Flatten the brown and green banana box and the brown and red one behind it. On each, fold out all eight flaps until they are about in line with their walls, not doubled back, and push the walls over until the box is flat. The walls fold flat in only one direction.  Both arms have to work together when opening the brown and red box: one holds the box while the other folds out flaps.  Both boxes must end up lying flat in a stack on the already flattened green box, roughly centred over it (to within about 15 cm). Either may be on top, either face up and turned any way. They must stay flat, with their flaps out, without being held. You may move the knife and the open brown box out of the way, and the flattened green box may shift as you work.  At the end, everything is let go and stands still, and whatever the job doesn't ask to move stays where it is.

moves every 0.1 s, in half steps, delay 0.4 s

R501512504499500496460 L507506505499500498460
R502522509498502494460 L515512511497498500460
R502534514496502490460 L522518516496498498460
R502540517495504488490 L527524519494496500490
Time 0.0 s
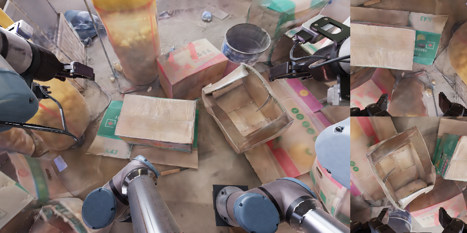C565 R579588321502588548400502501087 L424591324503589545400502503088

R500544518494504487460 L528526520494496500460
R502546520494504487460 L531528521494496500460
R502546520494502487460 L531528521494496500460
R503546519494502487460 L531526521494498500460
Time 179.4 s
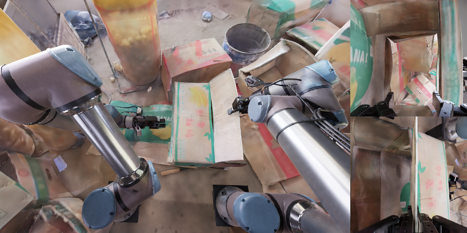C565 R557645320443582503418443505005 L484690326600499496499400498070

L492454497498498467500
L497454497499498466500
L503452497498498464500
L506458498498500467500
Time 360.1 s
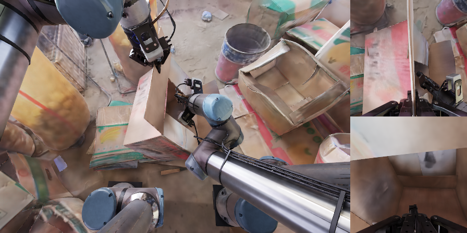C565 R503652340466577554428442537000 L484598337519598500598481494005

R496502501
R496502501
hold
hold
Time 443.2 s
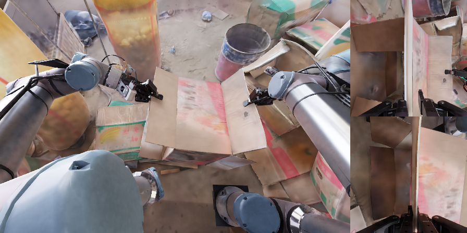C565 R575641329440580503420440505004 L483635332579561490562422506020

L466464506
L463464506
L463464506
L464466505
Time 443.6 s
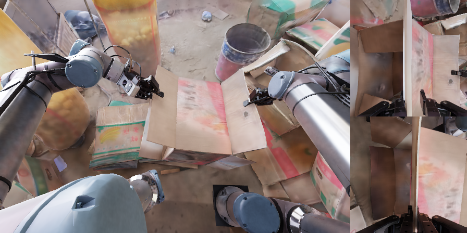C565 R575641329440580503420440505004 L482632332573567489568427506029

L461472507500500503500
L457480508501498504500
L454486508501498507500
L451492511499498508500
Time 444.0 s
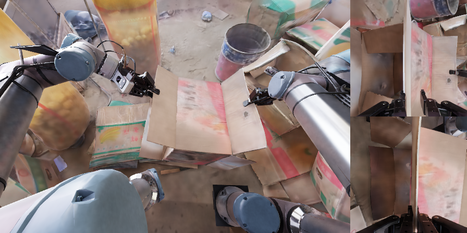C565 R575641329440580503420440505004 L478628333573567489568427506029

L451494511499498508500
L451496511499498508500
L455496510499498508500
L461508510501496504472
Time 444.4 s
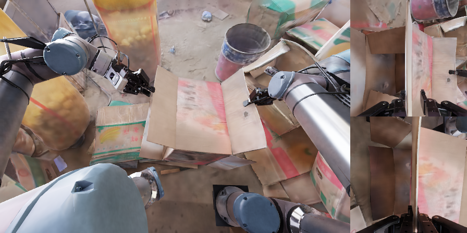C565 R575641329440580503420440505004 L473625334572569490569428506029

L468518509503494503472
L472530511504492502472
L475538511504490502490
L479538510504490502486
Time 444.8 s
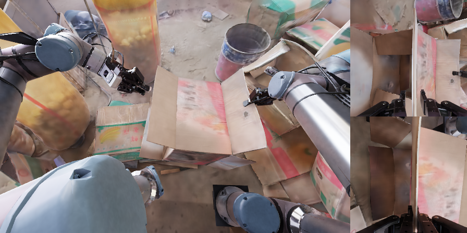C565 R575641329440580503420440505004 L467625335570571490572431507029

L486540512511482491500
L492540512517474480500
L496540511523468472500
L498542513528466468500
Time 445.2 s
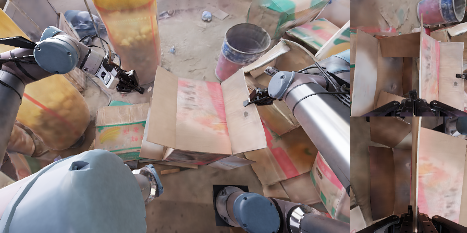C565 R575641329440580503420440505004 L464628336569572493572431508000

L499536511523470472500
L501536510523470472500
L501538510523470472500
L502536509523472475500
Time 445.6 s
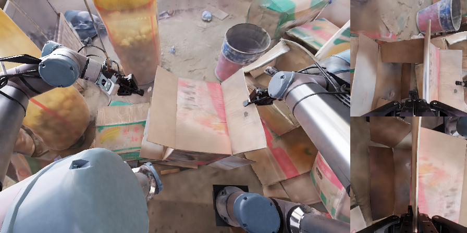C565 R575641329440580503420440505004 L463634338575566506565425510000

L504538510523470475500
L506540510523470472500
L506538510522472473500
L509538508520474477500
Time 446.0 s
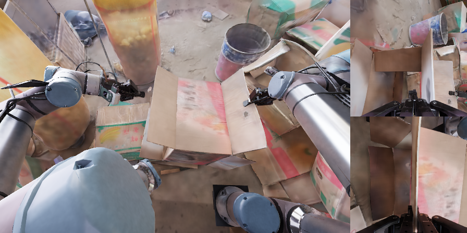C565 R575641329440580503420440505004 L463638339581555521554417510000

L512540508517476480500
L515542505514478483500
L515540505512480484500
L520538504508484491500
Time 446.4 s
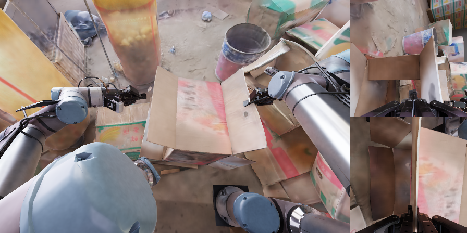C565 R575641329440580503420440505004 L464643340583543535544410508000

L524538503503488495500
L527538503502492499500
L530538501498494501500
L530538501
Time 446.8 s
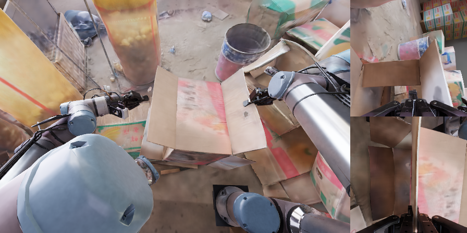C565 R575641329440580503420440505004 L466648341582535545537407506000

L531538499497496503500
L533538501495496504500
L531536502495498504500
L533536501495498504500
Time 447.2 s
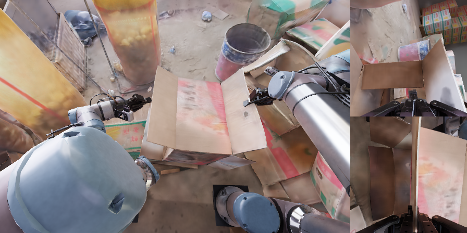C565 R575641329440580503420440505004 L469653341581535548536407507000

L533536501495498504500
L534536499495496504500
L534536499495496504500
L536536498495496504500
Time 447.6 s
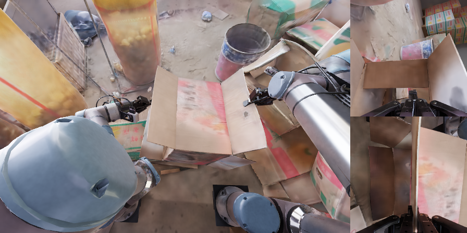C565 R575641329440580503420440505004 L473657341579537548538408509000

L536536498495496504500
L536536498495498504500
L533534498
L533534498497498503500
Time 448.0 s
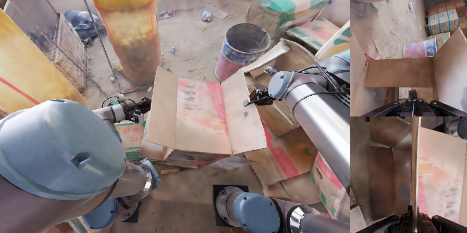C565 R575641329440580503420440505004 L476661342578539548539409511000

L534534499497496503500
L536536498495496504500
L536536498495496504500
L536536498495496504500
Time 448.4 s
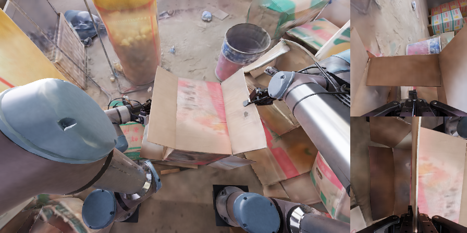C565 R575641329440580503420440505004 L481666342577541548540409513000

L536536498495496504500
L536536498495498504500
L534534499
L531532499497498503500
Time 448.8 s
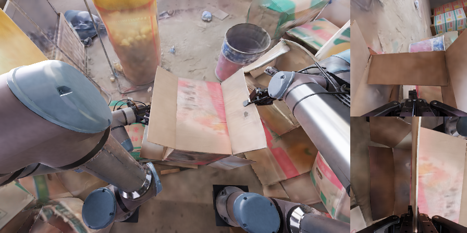C565 R575641329440580503420440505004 L485670342576544549542410515000

L530530501497498503500
L527526500
L524524500497498503500
L521522500
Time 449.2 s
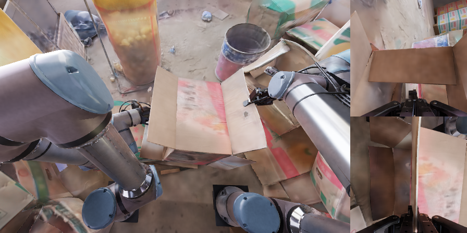C565 R575641329440580503420440505004 L489674341575546549543411517000

L518520500497498503500
L518518500
L516516500
L516514500498498501500
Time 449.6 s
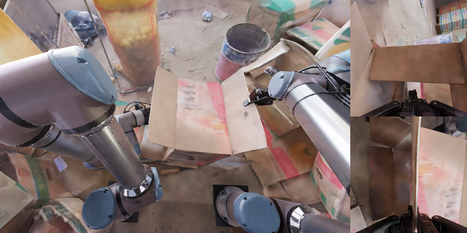C565 R575641329440580503420440505004 L492678341574547549544412519000

L513512499
L511512501
L511510501498498501500
L508510501
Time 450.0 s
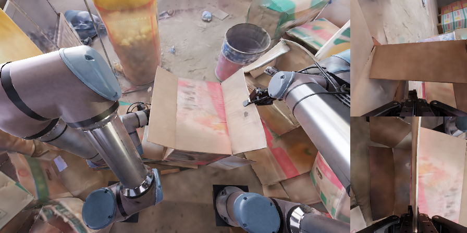C565 R575641329440580503420440505004 L494680341573548549544413520000

L508508501
L508508501
L507506499
L506506500
